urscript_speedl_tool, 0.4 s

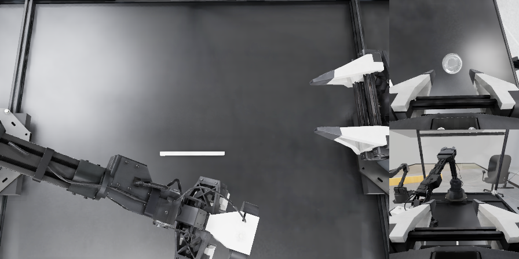R 172 458 169, -99 -10 -1, -1 -1 100, 66. L 32 705 13, 40 91 -13, -30 0 -95, 62. Camera 789, -1 96 29, 100 1 0

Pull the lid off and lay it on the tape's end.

speedl(in_tool([0.000, 0.000, 0.000, 0.00, 0.00, 0.00]), a=5) # right
rq_move(2) # right
speedl(in_tool([-0.004, 0.000, 0.046, 0.00, 0.01, 0.00]), a=5) # left
rq_move(18) # left
